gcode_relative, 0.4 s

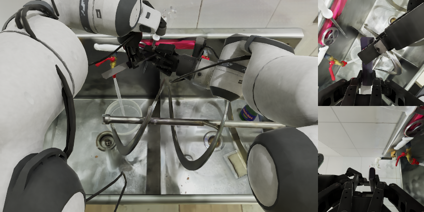R 585 32 662, 42 91 1, 1 0 -100, 44. L 558 82 650, 0 0 -100, -87 -50 -1, 26. Camera 73 3 1250, 47 -1 -88, -1 -100 0

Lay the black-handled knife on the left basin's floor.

T1 G91 G1 X-0.2 Y-0.5 Z0.1 A0.0 B0.1 C-0.2 S45.0
T2 G91 G1 X0.0 Y-0.1 Z0.5 A0.0 B0.0 C0.0 S0.3
